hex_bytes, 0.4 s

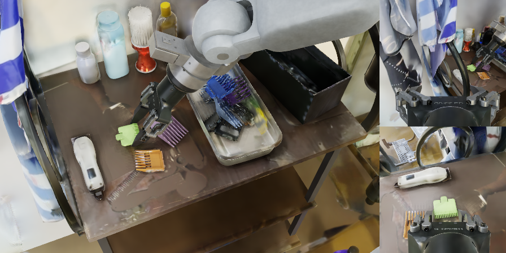R -113 683 484, -56 82 -9, -15 1 99, 51. L -289 468 200, 3 56 83, 100 3 -6, 102. Camera 703, 0 81 59, 100 0 0

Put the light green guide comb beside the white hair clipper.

7C2805848800800800BF9800800800800800800000
